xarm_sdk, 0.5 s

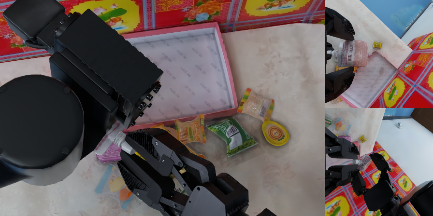R 394 60 170, 76 61 -21, 52 -39 76, 15. L 443 100 154, 17 13 -98, 65 -76 1, 71. Camera 171 57 790, 41 -7 -91, -16 -99 0
right.set_servo_cartesian([393.8, 60.4, 170.3, 105.3, -38.2, 119.0])
right.set_gripper_position(153)
left.set_servo_cartesian([443.1, 100.1, 154.3, 179.3, -12.6, 40.6])
left.set_gripper_position(737)

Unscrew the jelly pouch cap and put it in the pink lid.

right.set_servo_cartesian([385.8, 57.8, 168.6, 103.8, -24.6, 124.1])
right.set_gripper_position(0)
left.set_servo_cartesian([439.5, 99.7, 152.5, 179.9, -12.2, 40.3])
left.set_gripper_position(564)
